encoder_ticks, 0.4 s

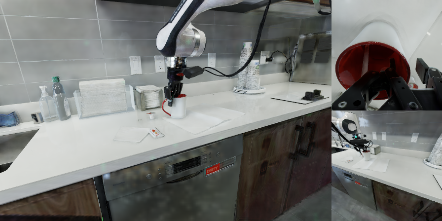R joints 5 25 2 -100 3 136 -31, 698 88 86, 16 8 -98, -58 82 -3, 36. Camera 18 388 283, 89 -35 -30, -38 -93 -5
2101,2327,2068,914,2082,3590,1690,36

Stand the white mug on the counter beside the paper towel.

2102,2319,2067,907,2078,3590,1694,36
